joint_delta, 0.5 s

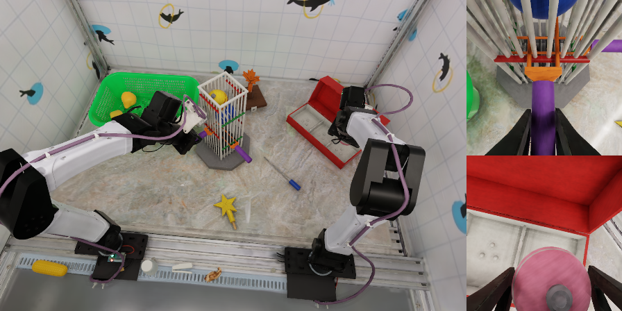R joints -6 99 67 -30 20 20, 402 -410 106, 41 -40 -82, -55 -82 12, 59. L joints -32 80 56 -26 9 11, 306 87 157, 46 -47 -76, -71 -70 0, 18. Camera -156 -47 829, 52 2 -85, 8 -100 2

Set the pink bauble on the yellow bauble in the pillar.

R539435489462461468498 L500500500500500500483
